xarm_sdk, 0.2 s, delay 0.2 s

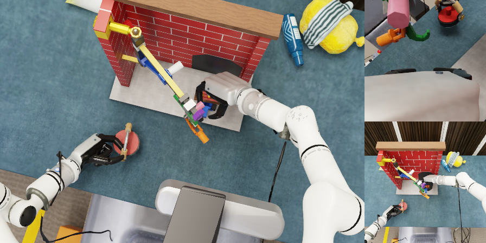R 448 -23 150, -61 33 -72, 67 70 -25, 29, tips -13 74 129, -11 126 134, -17 90 80, -35 89 75, -54 94 72. L 299 159 106, 21 -98 6, 77 13 -63, 14, tips 20 76 128, 23 115 133, 24 86 78, 40 87 71, 58 93 65. Camera 195 -17 1360, 17 4 -98, 21 -98 0
right.set_servo_cartesian([447.5, -22.7, 149.5, -161.0, -40.6, 123.6])
right.set_gripper_position(244)
right.move_thumb(-12.8, 74.5, 128.6)
right.move_index(-11.5, 126.2, 134.5)
right.move_middle(-17.1, 89.7, 80.4)
right.move_ring(-34.9, 89.0, 75.3)
right.move_little(-54.0, 94.4, 72.2)
left.set_servo_cartesian([299.2, 159.5, 105.8, -84.2, 51.0, -163.3])
left.set_gripper_position(117)
left.move_thumb(19.8, 76.5, 127.6)
left.move_index(23.2, 114.9, 132.9)
left.move_middle(23.7, 85.7, 78.5)
left.move_ring(40.5, 87.0, 70.9)
left.move_little(58.1, 93.5, 64.6)

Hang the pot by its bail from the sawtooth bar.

right.set_servo_cartesian([425.2, -6.4, 109.7, -159.8, -43.1, 125.3])
right.set_gripper_position(285)
right.move_thumb(-12.9, 74.7, 128.6)
right.move_index(-11.5, 126.0, 134.4)
right.move_middle(-17.2, 89.7, 80.5)
right.move_little(-54.0, 94.4, 72.1)
left.set_servo_cartesian([309.1, 91.2, 95.0, -84.2, 49.5, -180.5])
left.set_gripper_position(0)
left.move_thumb(19.9, 76.2, 127.7)
left.move_ring(40.4, 87.0, 70.8)
